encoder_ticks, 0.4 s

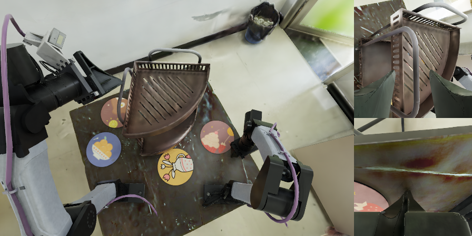R joints -14 89 42 -52 8 50, 164 -268 13, -18 -10 -98, -88 -43 20, 0. L joints 9 78 112 -71 33 -25, 292 167 421, 74 -45 -51, -3 -77 64, 48. Camera 60 -8 838, 32 0 -95, 2 -100 0
1888,3065,2529,1461,2138,2621,0,2148,2934,3318,1238,2429,1766,48

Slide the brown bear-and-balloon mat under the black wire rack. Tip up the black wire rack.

1939,3112,2584,1466,2129,2693,0,2076,2943,3252,1338,2369,1718,48
